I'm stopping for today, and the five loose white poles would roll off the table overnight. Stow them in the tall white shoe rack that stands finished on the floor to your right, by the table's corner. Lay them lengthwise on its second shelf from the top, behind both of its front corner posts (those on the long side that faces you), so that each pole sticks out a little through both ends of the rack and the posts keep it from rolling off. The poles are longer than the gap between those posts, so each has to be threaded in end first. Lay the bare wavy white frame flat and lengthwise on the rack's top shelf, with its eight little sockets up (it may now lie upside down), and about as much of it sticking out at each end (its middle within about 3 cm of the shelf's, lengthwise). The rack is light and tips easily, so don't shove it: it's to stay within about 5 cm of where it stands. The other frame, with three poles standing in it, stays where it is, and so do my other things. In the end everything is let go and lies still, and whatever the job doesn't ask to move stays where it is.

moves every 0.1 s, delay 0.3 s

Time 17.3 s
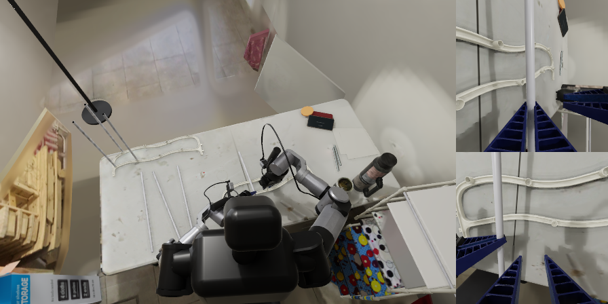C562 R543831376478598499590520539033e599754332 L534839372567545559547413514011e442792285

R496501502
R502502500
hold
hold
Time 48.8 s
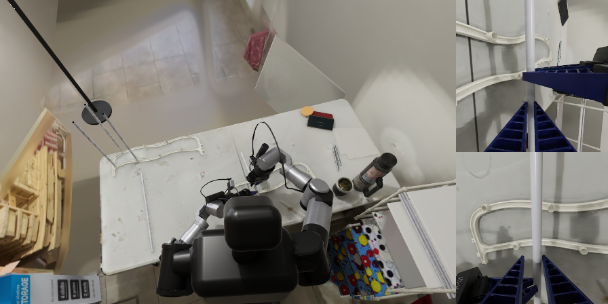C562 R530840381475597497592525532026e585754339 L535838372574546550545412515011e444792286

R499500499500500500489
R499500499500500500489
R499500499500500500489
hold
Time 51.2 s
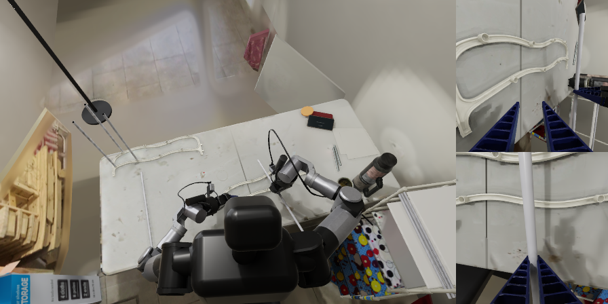C562 R565833368491600503589507545012e613744325 L503835362565560546558421520034e422785276

R562484472505496489490 L428505497497501515500
R563484472505497489490 L428506497497500515500e478478494
R563484471505498488490 L429506496496500515500e482480494
R563484472506499487490 L428506496496500514500
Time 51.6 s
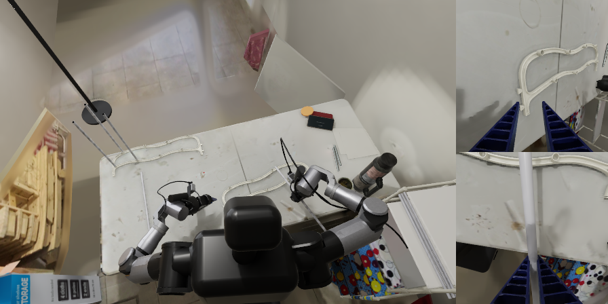C562 R592827358504599510585491551012e627731311 L473838359552575541573436524034e407774274

R563485470506500487490 L427506497497500514500
R563485470506501486490 L427507496496500515500
R564486469506502486490 L427507496496500515500
R563486469506502486490 L427506497496500515500
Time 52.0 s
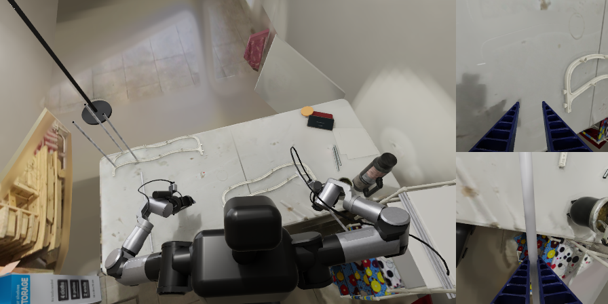C562 R620820349521595521581471551012e631712297 L444840356536586536585454526034e399765272

R564486468506503485490 L427506496496499515500
R564486469507503485490 L428506497496499514500e496492503
R565489470507503485490 L428506497496500514500e498496505
R566492470506503485490e502504501 L429505497497500514500
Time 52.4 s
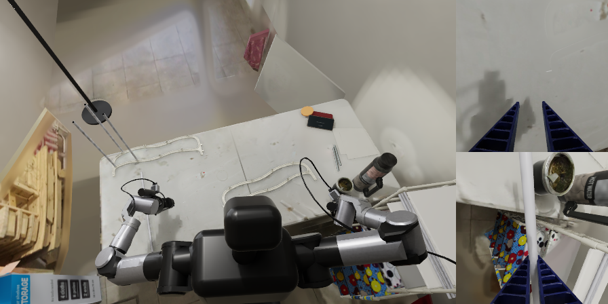C562 R647814339541586531574449544012e629697289 L414844352516594529593475528034e394757273

R564498470506503485490e507516503 L446503498498500511500
R562504470506502485490 L464502498498499507500
R553506464504503487490 L484501500499500503500
R546504458502504490490 L494500501
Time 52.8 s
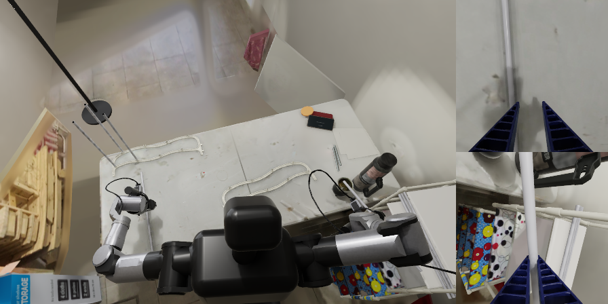C562 R673809330558571540563430533012e629696288 L387846349498597523596495528034e393754275

R538502455502504493490
R533500454501505494490
R530500453500505495490
R529500455501504496490
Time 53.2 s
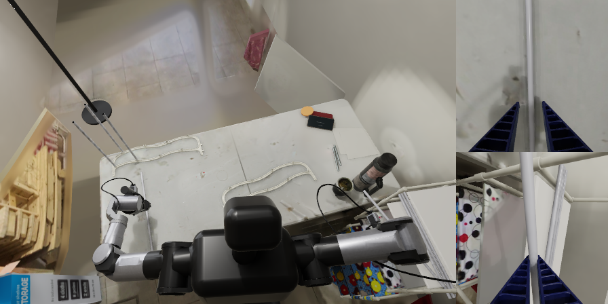C562 R694811317570558542552418525012e632706287 L380847349494597522596500529034e393754276

R531500467500508496490
R532500480499512496490
R527500506501512498490
R522501521502511499490
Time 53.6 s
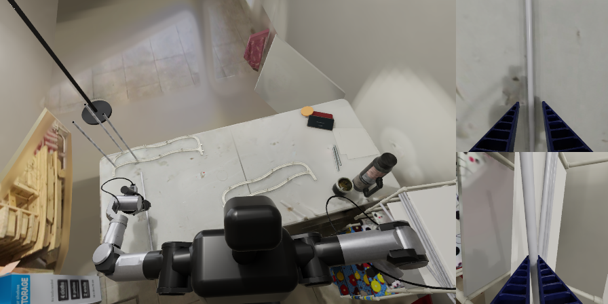C562 R707812299577553537549415520012e634712286 L380847349494597522596500529034e393754276

R508502536502507499490
R496504541502503499490
R493507537
R495508528
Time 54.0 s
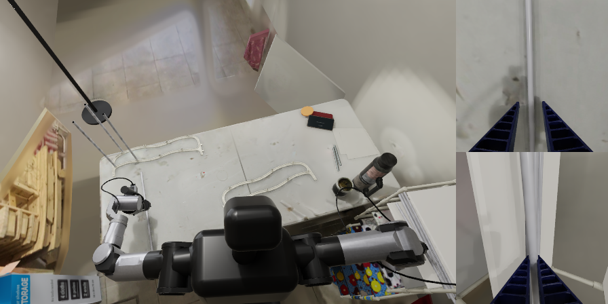C562 R717812300583551522549414512012e634715287 L380847349494597522596500529034e393754276

R498505516
R499503510
R500501504
R500500503
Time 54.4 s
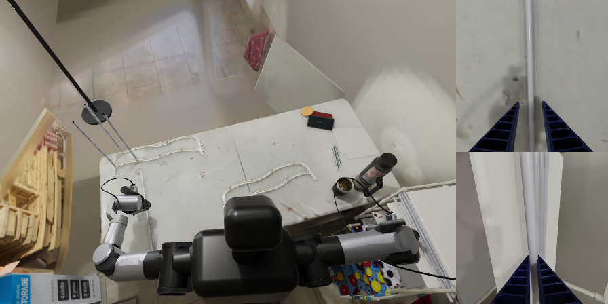C562 R715815312584550522549414510012e634718289 L380847349494597522596500529034e393754276

R500499502
R500499502
R500499502
R500499502
